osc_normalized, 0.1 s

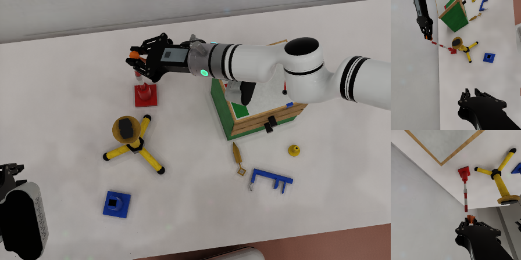R 519 48 244, 45 75 -48, -86 51 -1, 18. L 344 295 233, 52 -8 -85, -84 12 -53, 22. Camera 171 13 935, 25 -6 -97, -23 -97 0

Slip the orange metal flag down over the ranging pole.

[0.017, 0.003, 0.008, 0.000, 0.000, 0.000, 1.00, 0.000, 0.000, 0.000, 0.000, 0.000, 0.000, 0.28]
